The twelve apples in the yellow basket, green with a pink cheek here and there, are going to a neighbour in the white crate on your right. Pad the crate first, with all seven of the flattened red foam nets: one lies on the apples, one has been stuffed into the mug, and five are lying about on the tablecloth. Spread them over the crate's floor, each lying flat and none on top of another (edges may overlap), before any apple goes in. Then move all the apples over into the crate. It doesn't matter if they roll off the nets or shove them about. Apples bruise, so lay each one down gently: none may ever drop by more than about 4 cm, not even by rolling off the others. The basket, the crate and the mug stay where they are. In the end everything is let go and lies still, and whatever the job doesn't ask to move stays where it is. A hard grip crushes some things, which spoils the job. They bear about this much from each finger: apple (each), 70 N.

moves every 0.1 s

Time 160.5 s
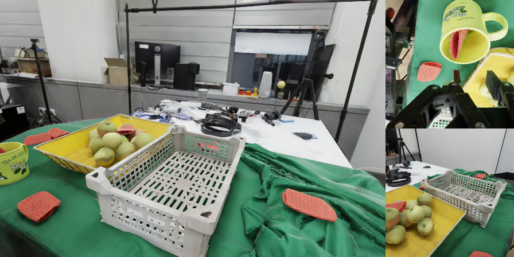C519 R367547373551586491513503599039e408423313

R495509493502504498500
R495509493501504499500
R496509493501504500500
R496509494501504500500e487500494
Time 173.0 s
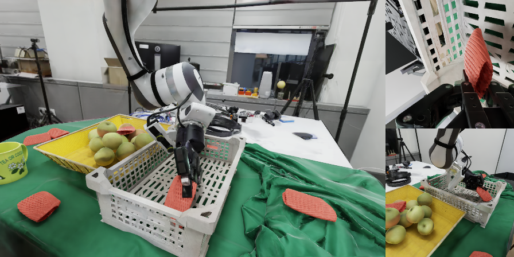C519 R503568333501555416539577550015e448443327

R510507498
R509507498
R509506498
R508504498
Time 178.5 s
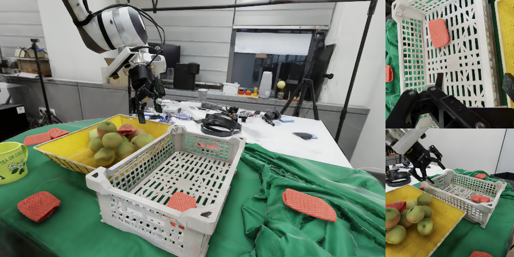C519 R471542388530575442427557537078e436434324

R472507540502485513500
R470507541502484514500
R472507539502486513500
R470507540502485514500
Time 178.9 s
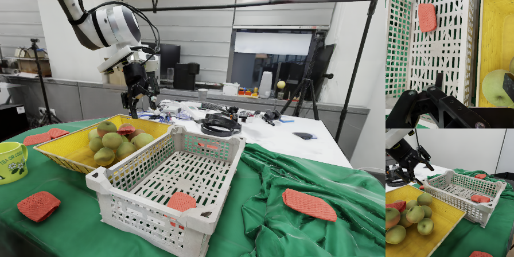C519 R464542398530579447417549526078e434437326

R468507542502484515500
R470507538501486514500
R468507540501487513505
R467507541501488513505
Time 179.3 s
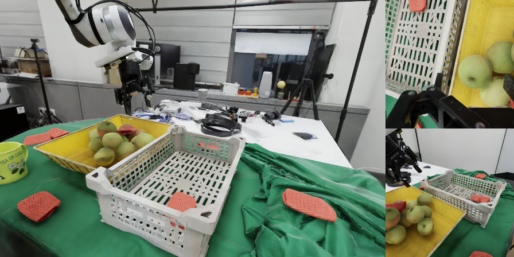C519 R457543409529583453409539513081e433441329

R464507542501489512500
R471507533500492510500
R471508534500491511500
R470508535500489512500
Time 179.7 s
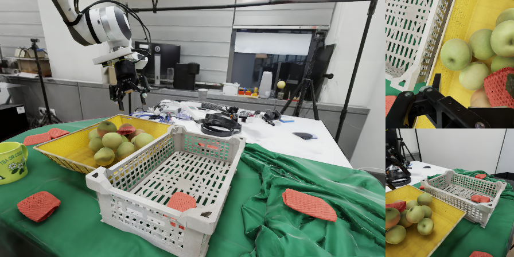C519 R449543418527586456405532504083e432448334

R470508536500488512500
R473508531500490510500
R475509528500490511500
R477510524501490511500
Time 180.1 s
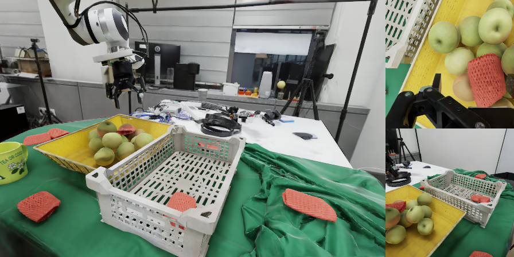C519 R444544426524588459403524494083e430455337

R480510522501490511500
R482509519501491510500
R483508516501492509500
R485506512500494507500
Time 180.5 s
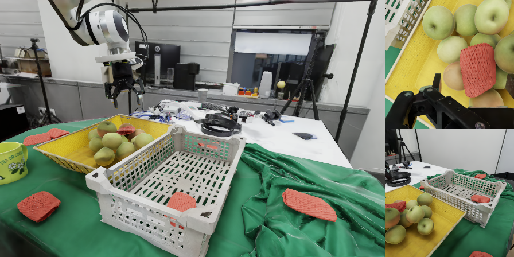C519 R441546430522590462402518487083e430460339

R486507510500493508500
R486509509501491509500
R486511509501490510500
R486512510502489511500
